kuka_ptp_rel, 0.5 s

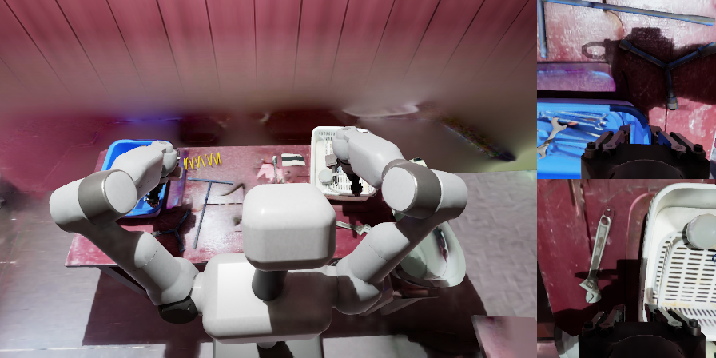R joints 105 75 -150 115 64 -21 -57, 363 -348 132, -2 -31 -95, 100 -4 -1, 30. L joints 77 74 -26 -115 -56 14 51, 358 382 122, -1 30 -95, -100 4 2, 24. Camera -178 12 1158, 51 -4 -86, -5 -100 1

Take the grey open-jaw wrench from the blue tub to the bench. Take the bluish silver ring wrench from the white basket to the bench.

R: PTP_REL {A1 -16.15, A2 -9.95, A3 6.93, A4 -25.19, A5 -23.89, A6 38.08, A7 -2.38}
R: GRIP(30.5)
L: PTP_REL {A1 13.66, A2 -10.37, A3 -2.37, A4 26.82, A5 19.48, A6 -31.04, A7 1.79}
L: GRIP(25.1)
